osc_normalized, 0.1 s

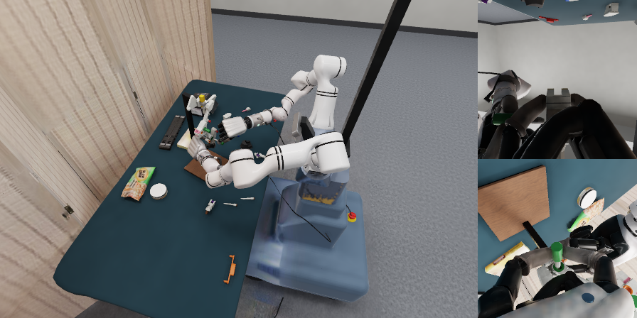R 408 17 206, 66 28 -70, 29 76 58, 12, tips 14 97 113, 5 113 148, -8 77 94, -25 82 78, -43 76 77. L 461 -2 183, -39 -91 -16, 92 -40 1, 23, tips 18 96 115, 44 117 141, 34 76 79, 51 74 70, 61 81 51. Camera 133 785 1053, 15 -63 -76, -97 -24 0

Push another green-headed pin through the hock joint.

[0.008, -0.009, -0.002, 0.000, 0.000, 0.000, 0.94, 0.000, 0.000, 0.000, 0.000, 0.000, 0.000, 0.000, 0.000, 0.000, 0.000, 0.000, 0.000, 0.000, 0.000, 0.000, 0.000, 0.000, 0.000, 0.000, 0.000, 0.000, 0.72, 0.000, 0.000, 0.000, 0.000, 0.000, 0.000, 0.000, 0.000, 0.000, 0.000, 0.000, 0.000, 0.000, 0.000, 0.000]
